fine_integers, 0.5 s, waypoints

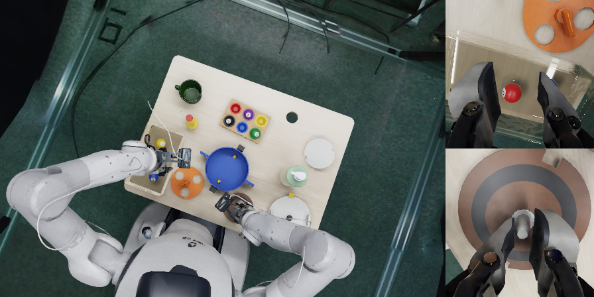R 246 -114 25, 10 29 -95, 94 -34 0, 13. L 325 183 169, 11 -33 -94, -95 -31 0, 34. Camera 334 -13 1535, 8 3 -100, 34 -94 0
24556,-11435,2484,-23985,-16921,-3801,1302,32461,18292,16864,23483,-17134,4157,3367

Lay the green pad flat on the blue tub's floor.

24541,-11324,2170,-24009,-16861,-3831,3466,32469,18281,16840,23490,-17129,4159,3512
